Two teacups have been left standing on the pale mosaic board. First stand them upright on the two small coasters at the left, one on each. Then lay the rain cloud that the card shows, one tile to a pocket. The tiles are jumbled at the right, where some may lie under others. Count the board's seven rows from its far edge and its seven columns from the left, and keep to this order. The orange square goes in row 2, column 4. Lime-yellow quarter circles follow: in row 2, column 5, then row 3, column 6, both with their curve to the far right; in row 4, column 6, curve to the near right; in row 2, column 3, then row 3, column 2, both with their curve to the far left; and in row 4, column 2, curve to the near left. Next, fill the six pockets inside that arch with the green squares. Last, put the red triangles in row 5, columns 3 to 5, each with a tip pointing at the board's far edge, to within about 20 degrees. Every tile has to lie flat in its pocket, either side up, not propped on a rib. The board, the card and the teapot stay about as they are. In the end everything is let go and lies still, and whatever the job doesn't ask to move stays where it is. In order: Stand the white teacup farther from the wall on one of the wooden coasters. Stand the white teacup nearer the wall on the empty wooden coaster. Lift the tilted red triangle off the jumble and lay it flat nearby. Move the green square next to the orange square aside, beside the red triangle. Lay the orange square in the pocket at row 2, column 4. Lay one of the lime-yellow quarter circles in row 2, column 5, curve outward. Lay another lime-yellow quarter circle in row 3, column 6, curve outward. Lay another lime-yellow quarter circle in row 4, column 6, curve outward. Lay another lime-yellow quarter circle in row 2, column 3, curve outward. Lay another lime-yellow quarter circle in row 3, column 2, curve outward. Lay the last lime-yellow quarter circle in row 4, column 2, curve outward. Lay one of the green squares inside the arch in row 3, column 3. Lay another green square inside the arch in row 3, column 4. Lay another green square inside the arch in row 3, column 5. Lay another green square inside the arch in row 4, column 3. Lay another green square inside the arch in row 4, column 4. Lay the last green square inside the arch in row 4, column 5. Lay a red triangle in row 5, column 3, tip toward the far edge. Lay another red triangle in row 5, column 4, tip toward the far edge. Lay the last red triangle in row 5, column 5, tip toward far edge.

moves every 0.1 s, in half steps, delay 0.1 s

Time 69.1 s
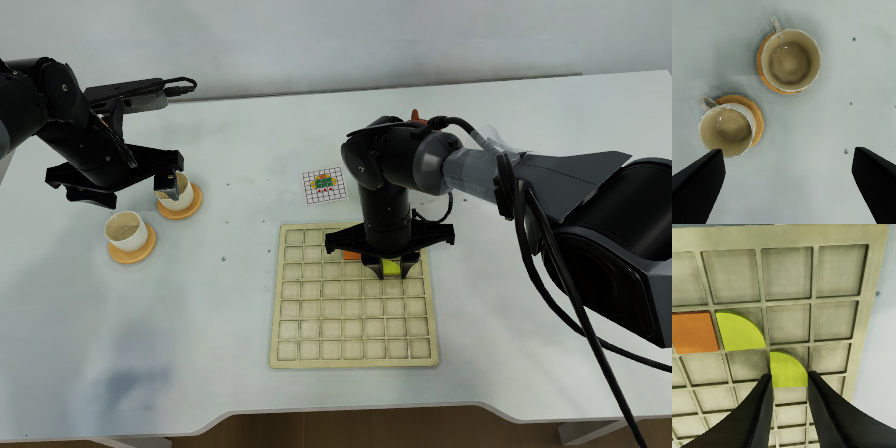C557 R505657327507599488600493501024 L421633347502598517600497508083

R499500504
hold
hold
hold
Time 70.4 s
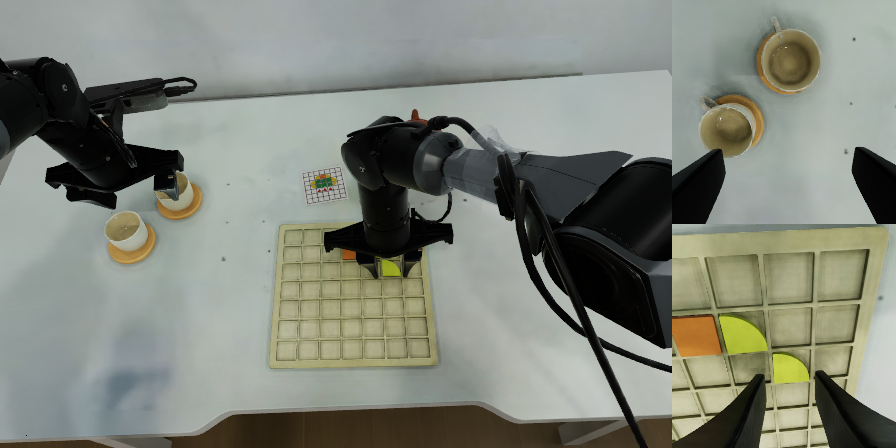C557 R504657328506599489600494500034 L421633347502598517600497508083

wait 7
R506476501
R510452502
R558448508500532502500
R605454514499564504500
R645474518499590506500
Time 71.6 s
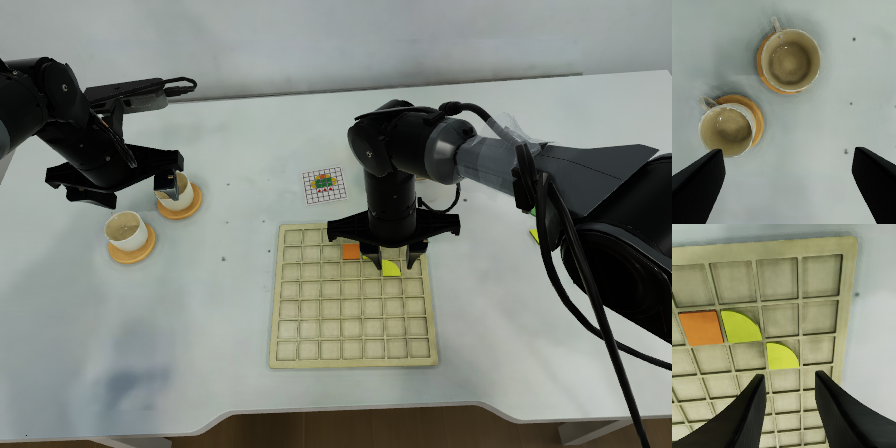C557 R508651328504599489600495494034 L421633347502598517600497508083

R661490521499600506500
R661496523503600507500
R659496521503598505500
R657496521505598505500
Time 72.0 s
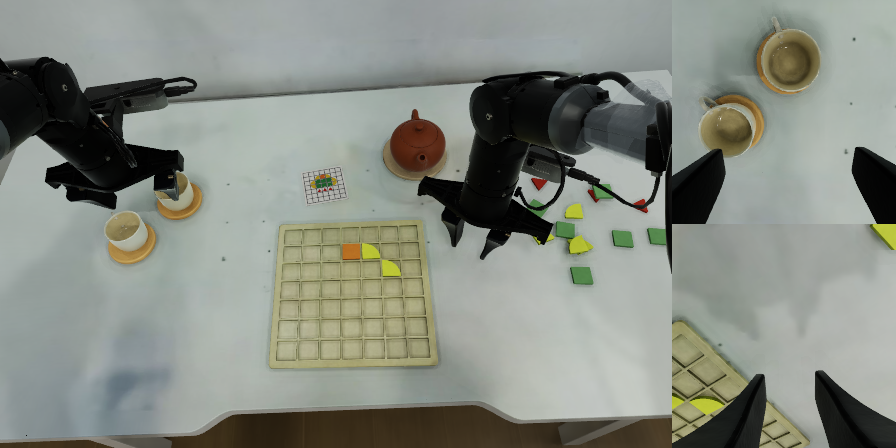C557 R535648332496599489582497443034 L421633347502598517600497508083

R657496521505598505500
R645496518505590505500
R636498516505584503500
R604512512504568503500
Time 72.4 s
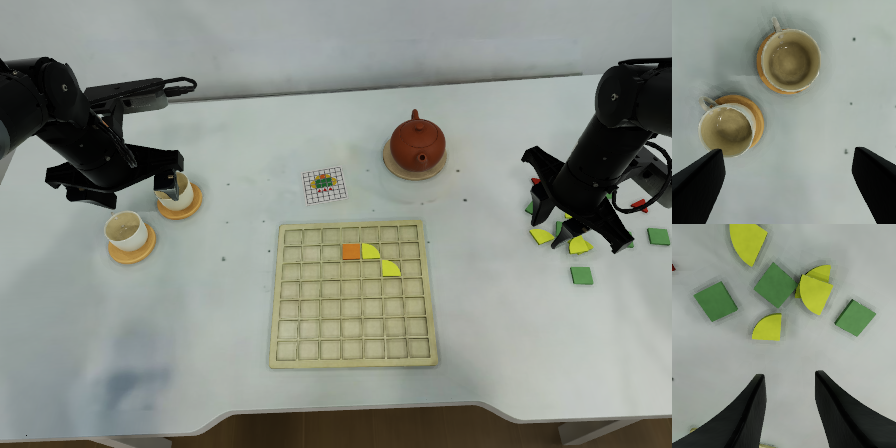C557 R561647336489599495542500409034 L421633347502598517600497508083

R578528506504554503500
R542532503502532502500
R521536498500516502500
R507526495498506500500
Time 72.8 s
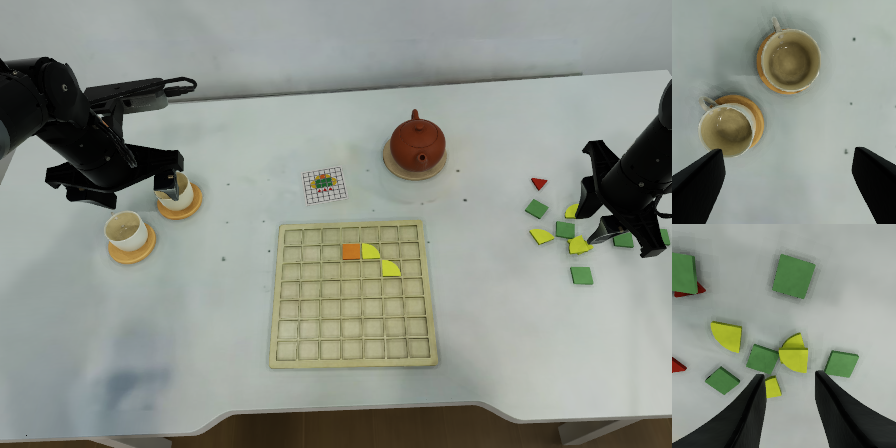C557 R573650338488599501516503401034 L421633347502598517600497508083

R501516494
R501510494
R501510494
R502510492
R501510494
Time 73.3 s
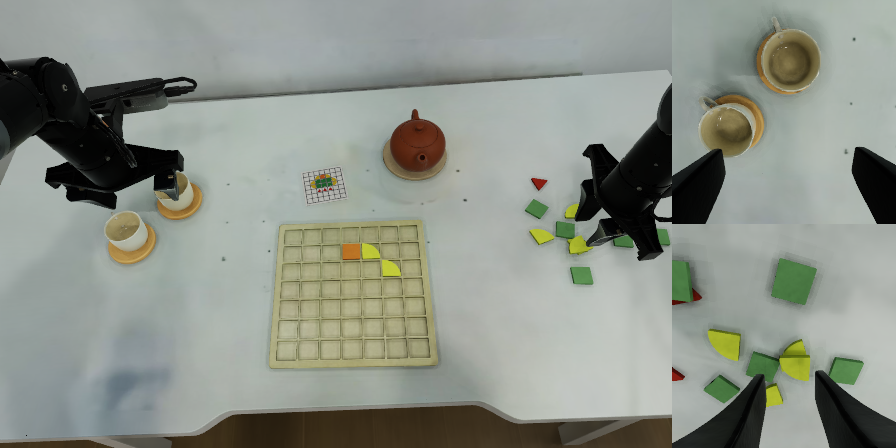C557 R573651338488599501515503401034 L421633347502598517600497508083

R499508494
R501504496
hold
hold
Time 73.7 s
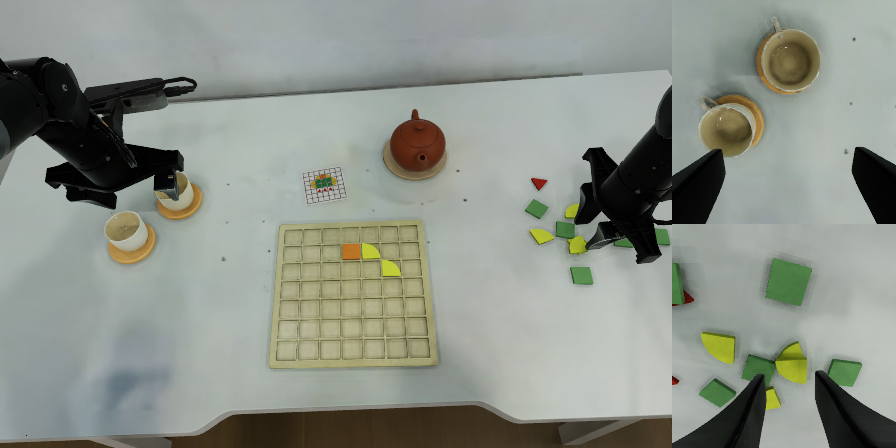C557 R573652337488599501514502401034 L421633347502598517600497508083

hold
R502510498498500500500
R502520498496500499500
R500526498
R498524500498500502500
R498518502
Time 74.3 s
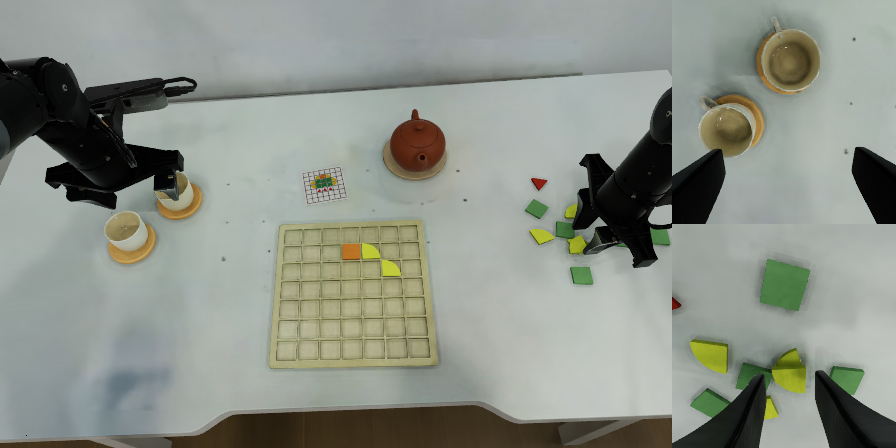C557 R574655337488599499513500401034 L421633347502598517600497508083

R498514502
R498508502
R498504502
hold
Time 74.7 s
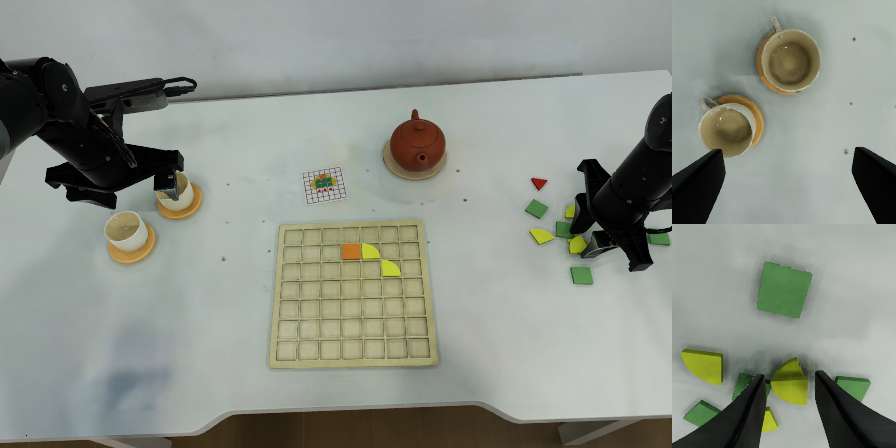C557 R574658337488599498513500401034 L421633347502598517600497508083

hold
hold
R498500502500498502478
R498500502500498502478
R498498502500498502489
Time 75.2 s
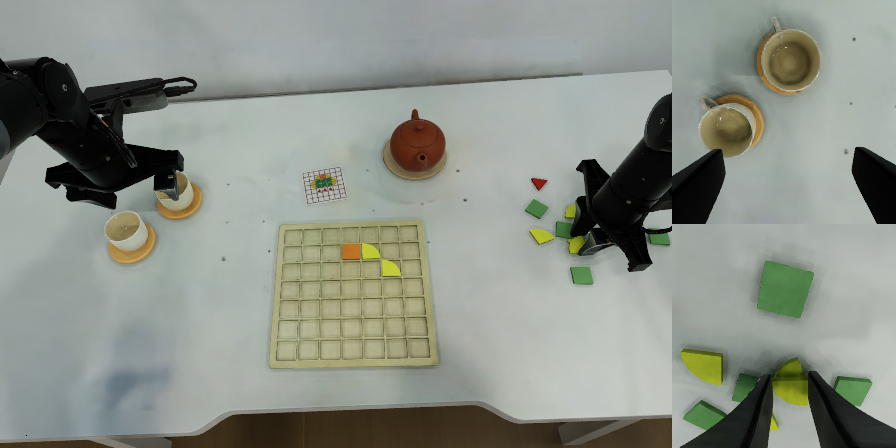C557 R573658337487599498513500401024 L421633347502598517600497508083

R500498502500500500489
R502498502500500500489
hold
R502474500
R504450501
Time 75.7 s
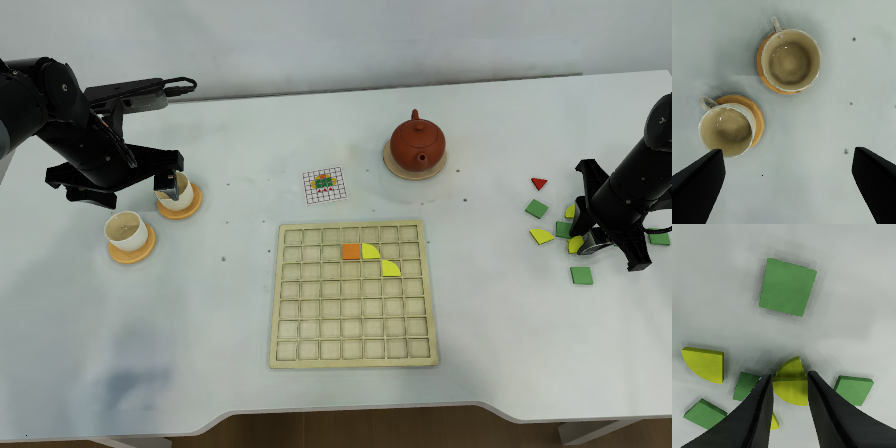C557 R573658337487599499514500401024 L421633347502598517600497508083

R479440494501470496490
R453438488502438492490
R426458481504406491490
R413476478506388489490
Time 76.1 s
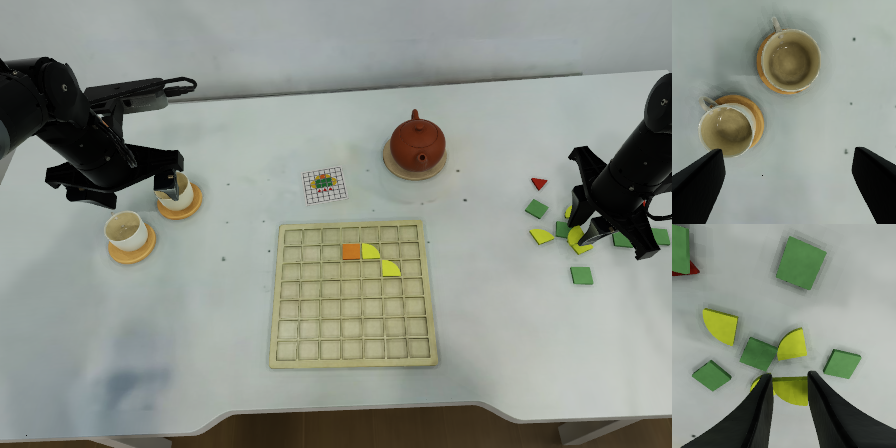C557 R569650337488599497531501405024 L421633347502598517600497508083

R411488477510382490490
R411492475510380490490
R411494477512382492490
R410494479513382495490
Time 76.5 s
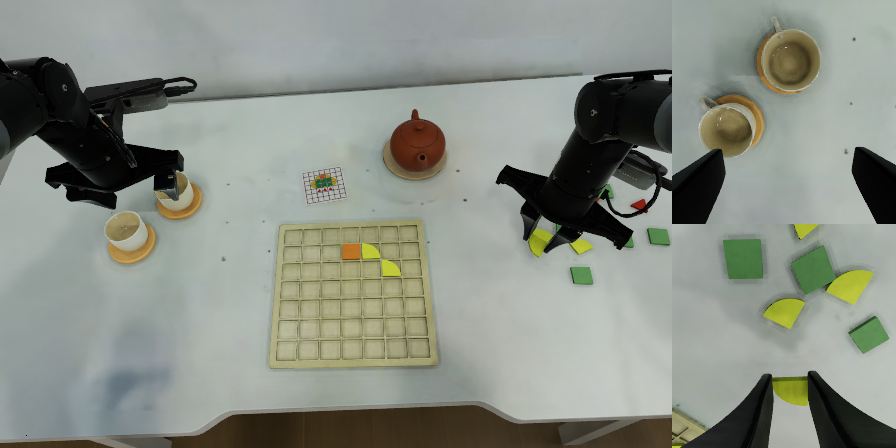C557 R553649333494600495583502444024 L421633347502598517600497508083

R410494481515382497490
R410494481516380499490
R408494483516382501490
R405492484516382503490
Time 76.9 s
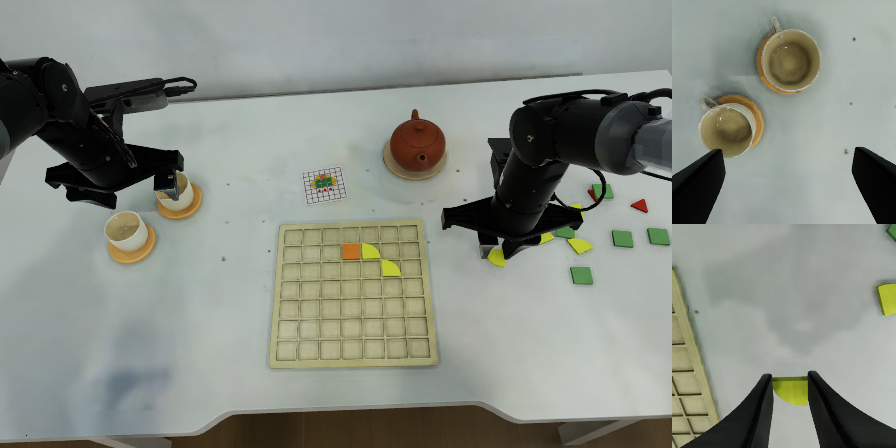C557 R537649329495600498600505507024 L421633347502598517600497508083

R405492484515382505490
R403494486515382507490
R401496485512382511490
R400496481510382512490
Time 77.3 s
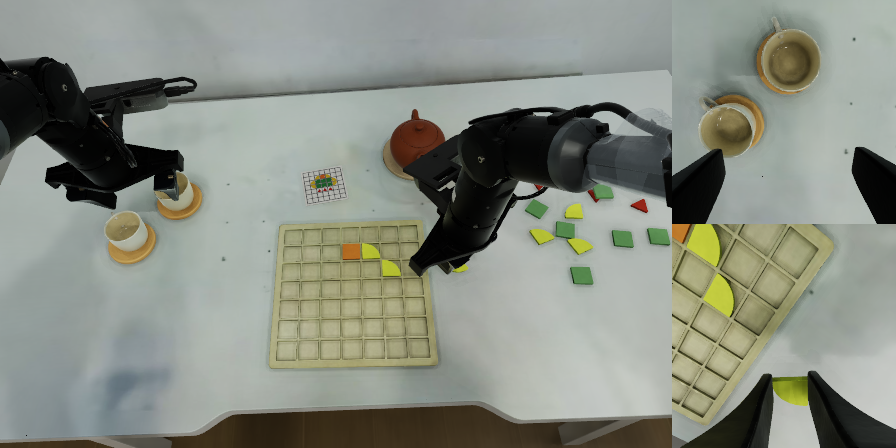C557 R522648326492600500574506568024 L421633347502598517600497508083

R404498482508388512490
R408500479504394511490
R428512483502416509490
R448520485501434506490
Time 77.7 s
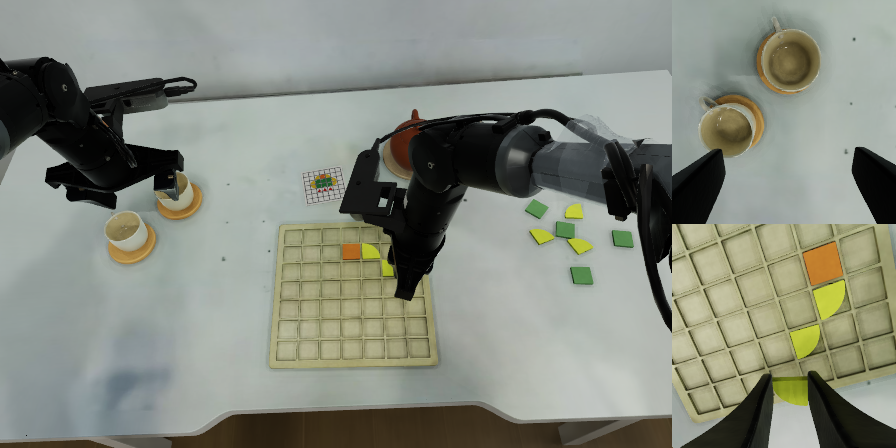C557 R507649324485599497520506598024 L421633347502598517600497508083

R470524488499462504490
R484522490500480502490
R491512494500494502490
R493504496
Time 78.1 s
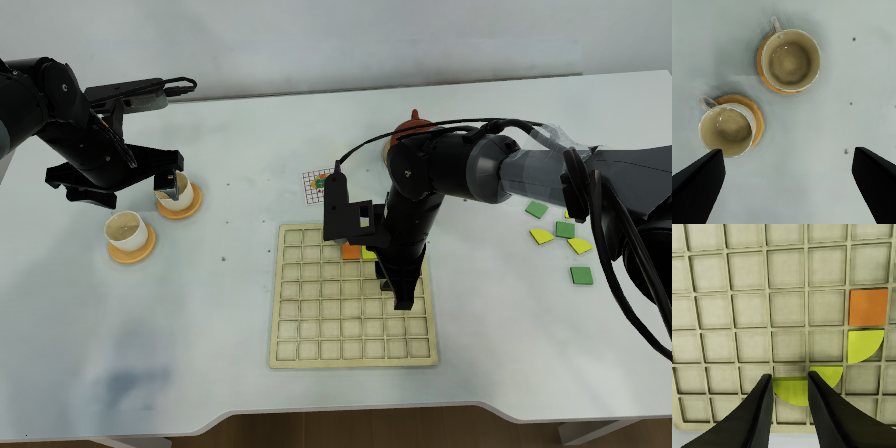C557 R502653322485599492499508600024 L421633347502598517600497508083

R494498499
R495498497
R495498497
R495498497
R496498497
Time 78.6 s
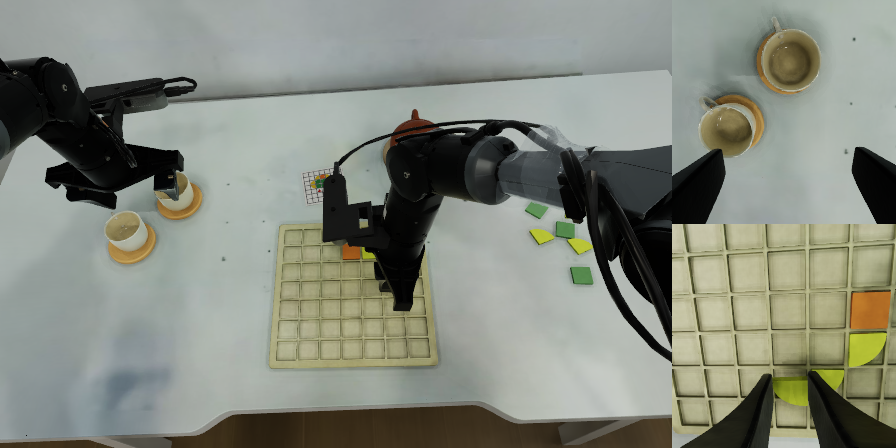C557 R502654322484598492499508600024 L421633347502598517600497508083

hold
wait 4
R501510496498500500490
R502524492495500497490
R503522495495500497490
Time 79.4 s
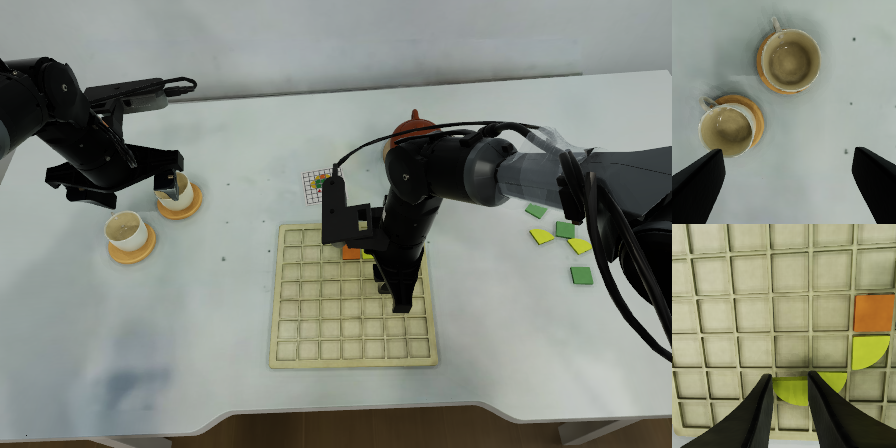C557 R502654322484598492498508600024 L421633347502598517600497508083

R503518495
R502510498
R500508498
R502508498
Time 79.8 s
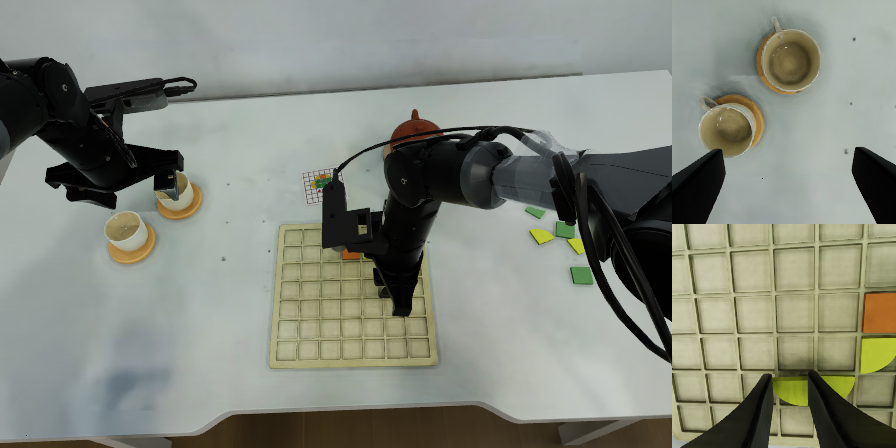C557 R502656321485598491498509600024 L421633347502598517600497508083

R502508498
R507504508503500496490
R513502517508500493490
R511500517508500493490
R509498516507502495490
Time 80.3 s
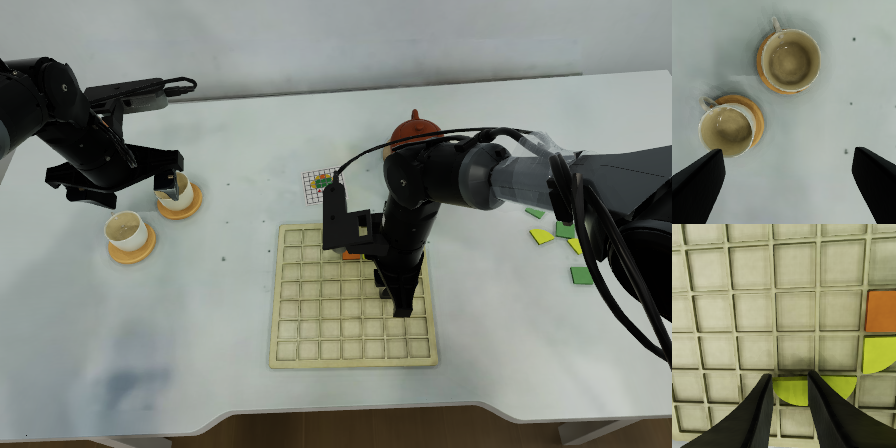C557 R502657321486599491498509600024 L421633347502598517600497508083

R504496511
R502496509
R502496509
R502496509
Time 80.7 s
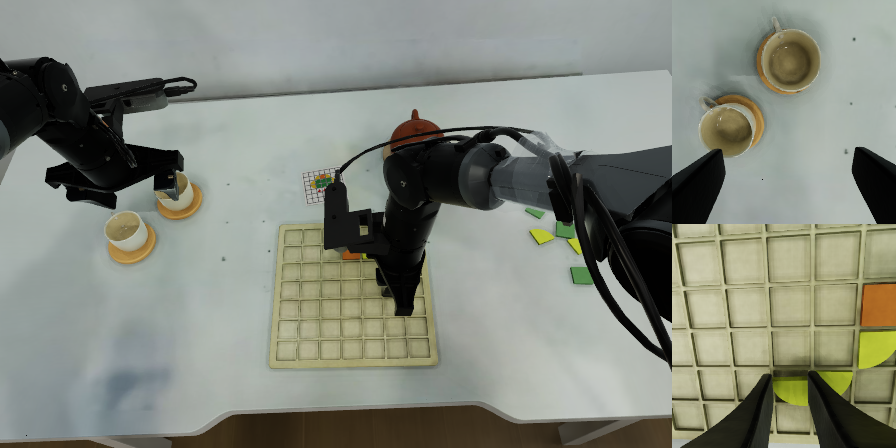C557 R503657322487599492499508600024 L421633347502598517600497508083

R502496509
R501496506
R501496504
R499498504
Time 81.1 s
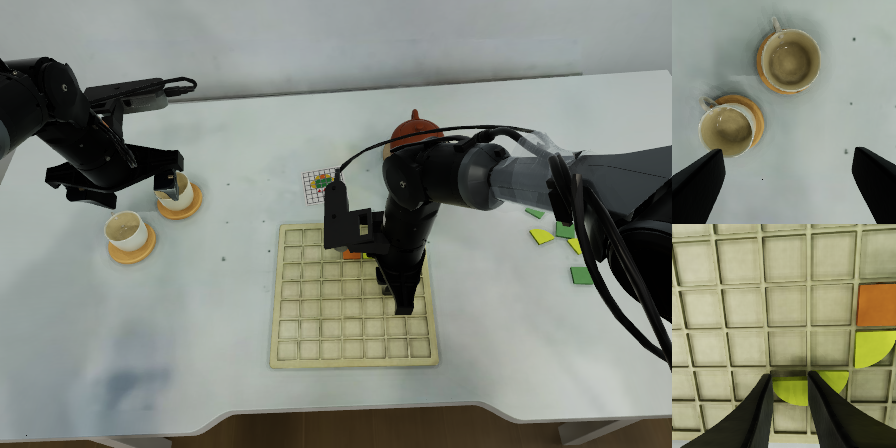C557 R503657323488599493499507600024 L421633347502598517600497508083

hold
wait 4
R500500498500500502514
R500500498500500502511
R500500498500500500507
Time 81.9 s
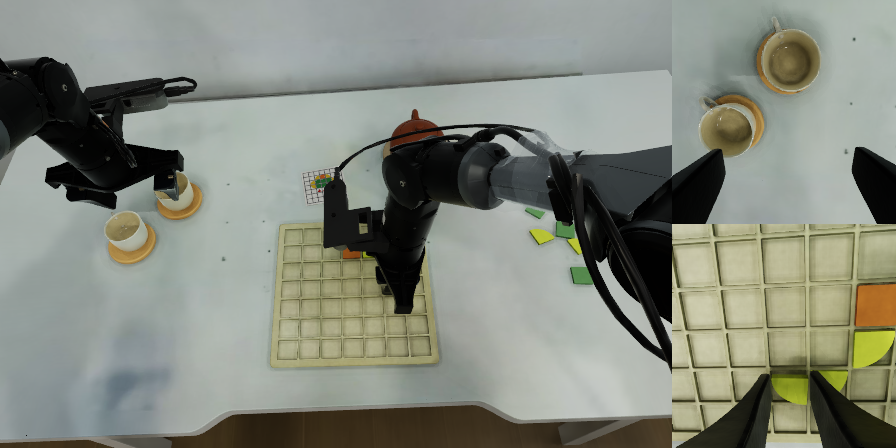C557 R503657323488599494499506600030 L421633347502598517600497508083

hold
hold
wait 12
R506474501
R510450502
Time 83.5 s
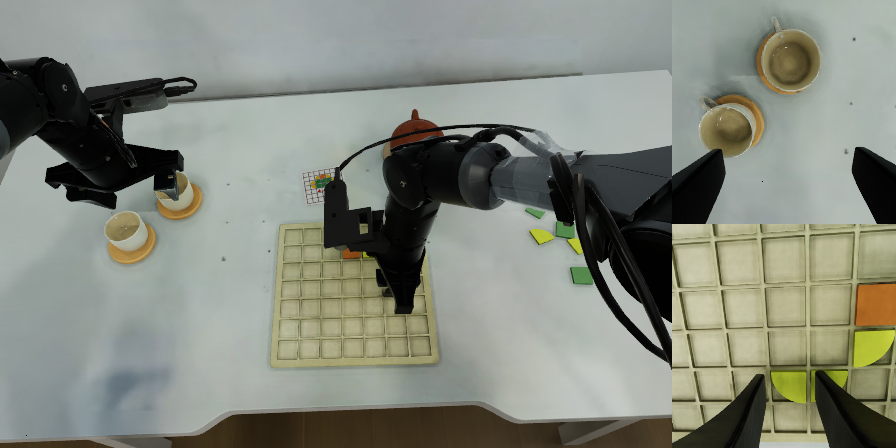C557 R503656323488599494499506600034 L421633347502598517600497508083

R560450508500526500500
R609462517502550500500
R650482525502570500500
R661496530504578501500
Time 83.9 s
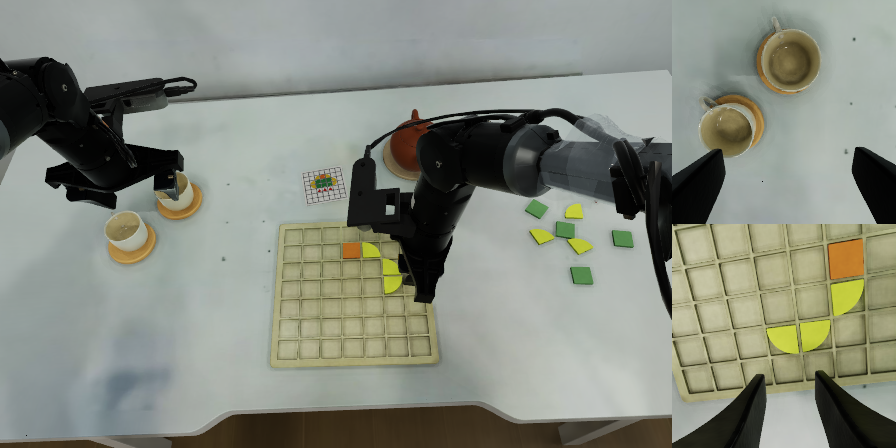C557 R514649324486599497514505599034 L421633347502598517600497508083

R661500532506578501500
R661500530506578501500
R661500530506578499500
R661500530506578499500
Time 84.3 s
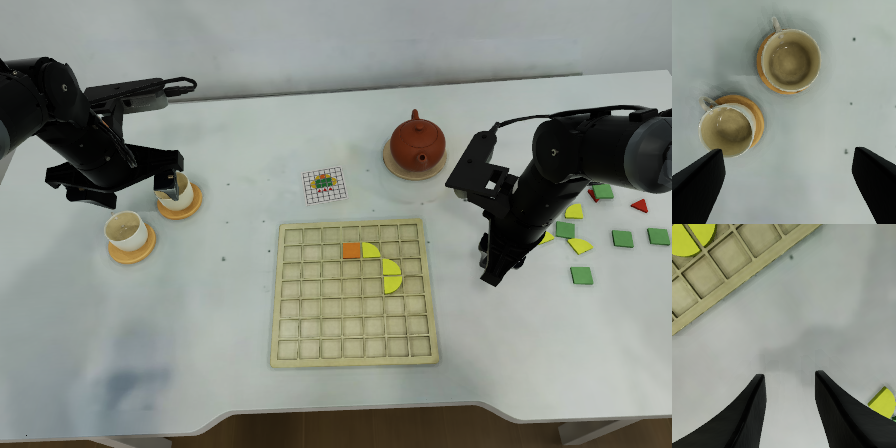C557 R541648329487599505556503583034 L421633347502598517600497508083

R652500528504572499500
R642500526505564497500
R612514519503552496500
R587530516502542498500
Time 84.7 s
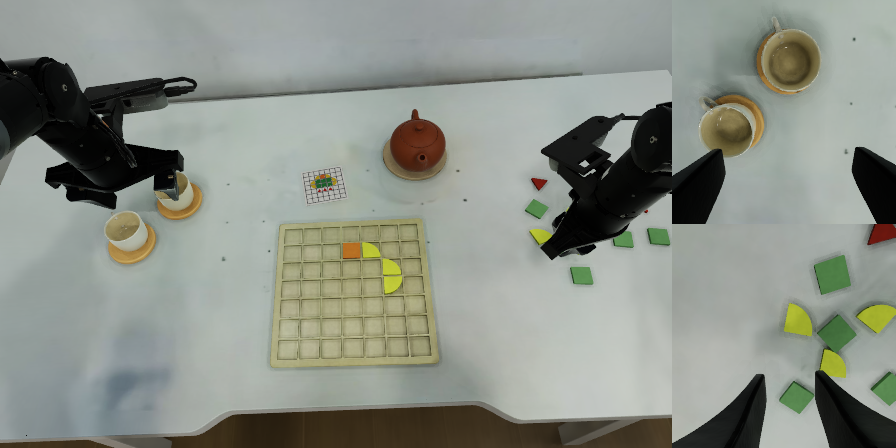C557 R566648333492599512585501553034 L421633347502598517600497508083

R549536510502524498500
R523538505500510500500
R507526504
R504516503
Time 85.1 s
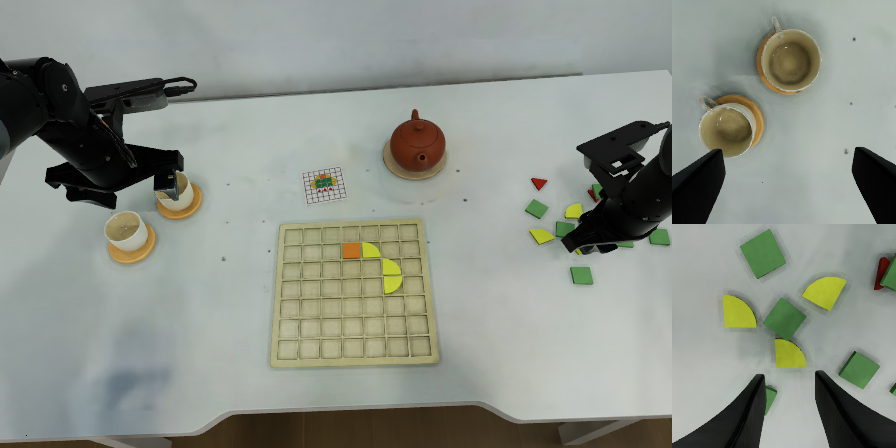C557 R574652335495599514591499541034 L421633347502598517600497508083

R502510500
R502508500
R502508500
R500506500
